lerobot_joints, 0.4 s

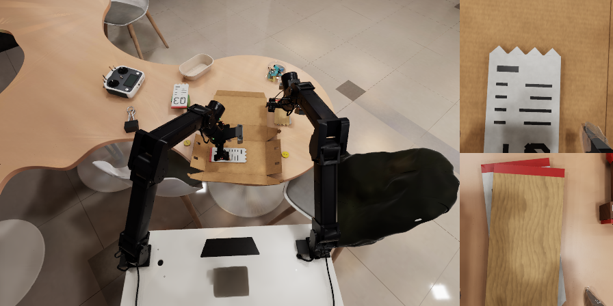R joints 5 135 119 -47 7 14, 570 -271 62, 42 -7 -90, -17 -99 0, 86. L joints -33 126 104 -51 24 59, 383 -12 51, -4 -46 -89, -100 7 1, 87. Camera -145 12 875, 53 -3 -85, -5 -100 1
{"right_j1.pos": 5.1, "right_j2.pos": 135.1, "right_j3.pos": 119.5, "right_j4.pos": -47.2, "right_j5.pos": 7.4, "right_j6.pos": 13.7, "right_grip.pos": 98, "left_j1.pos": -33.2, "left_j2.pos": 126.3, "left_j3.pos": 103.6, "left_j4.pos": -51.1, "left_j5.pos": 23.5, "left_j6.pos": 59.4, "left_grip.pos": 100}

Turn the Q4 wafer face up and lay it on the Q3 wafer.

{"right_j1.pos": 4.8, "right_j2.pos": 138.9, "right_j3.pos": 121.7, "right_j4.pos": -45.8, "right_j5.pos": 7.1, "right_j6.pos": 13.2, "right_grip.pos": 100, "left_j1.pos": -33.2, "left_j2.pos": 126.3, "left_j3.pos": 103.6, "left_j4.pos": -51.1, "left_j5.pos": 23.5, "left_j6.pos": 59.4, "left_grip.pos": 100}
